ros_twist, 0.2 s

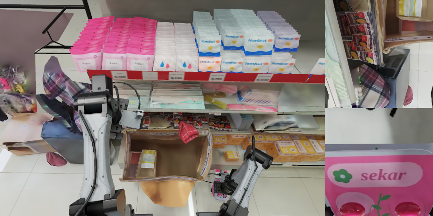R 203 -343 88, 14 -1 -99, -17 -98 -1, 73. L 312 213 735, 41 -9 -91, -90 13 -42, 98. Camera -59 73 1268, 63 -3 -77, -3 -100 2

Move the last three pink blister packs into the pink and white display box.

right_twist: {linear: {x: -0.003, y: 0.001, z: 0.000}, angular: {x: 0.00, y: 0.00, z: 0.00}}
right_gripper: {position: 0.033}
left_twist: {linear: {x: 0.000, y: 0.000, z: 0.000}, angular: {x: 0.00, y: 0.00, z: 0.00}}
left_gripper: {position: 0.098}
